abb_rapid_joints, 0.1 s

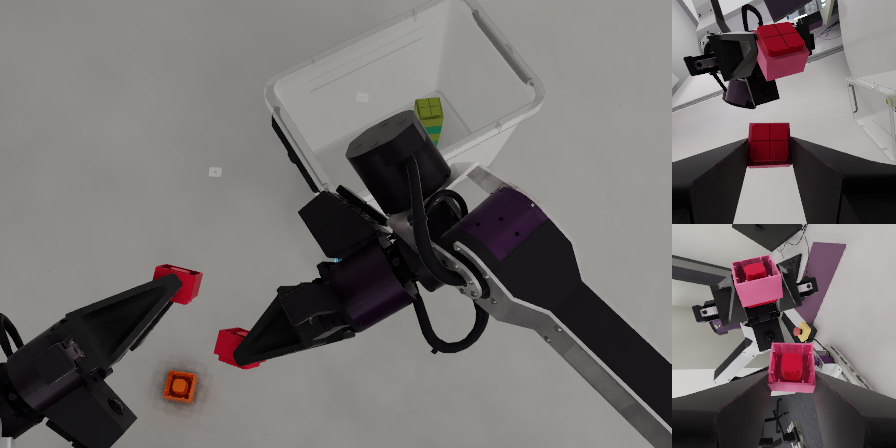R joints 39 98 99 -56 -59 29, 206 67 338, -32 84 -44, 30 -34 -89, 31. L joints -4 56 27 53 54 91, 256 131 362, 48 -84 24, 42 -2 -91, 31. Camera 49 11 946, 40 -2 -92, -5 -100 0
T_ROB_R: MoveAbsJ [38.8,98.1,99.4,-56.2,-58.8,29.4], vmax, fine, tool0;
T_ROB_R: g_MoveTo 31.0;
T_ROB_L: MoveAbsJ [-3.6,56.2,27.2,52.6,54.4,91.1], vmax, fine, tool0;
T_ROB_L: g_MoveTo 31.4;

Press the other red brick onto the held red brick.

T_ROB_R: MoveAbsJ [39.7,98.1,100.1,-55.6,-58.5,30.8], vmax, fine, tool0;
T_ROB_R: g_MoveTo 0.0;
T_ROB_L: g_MoveTo 0.0;
